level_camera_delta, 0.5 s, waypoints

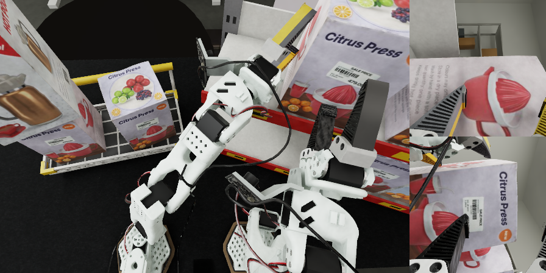R 140 197 127, 23 -18 96, 1 -98 -19, 58. L 124 221 238, 72 -13 69, -7 -99 -12, 58. Camera 563, 0 91 42, 100 0 0

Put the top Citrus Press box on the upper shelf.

R501500500500501500499 L537506487522509495500
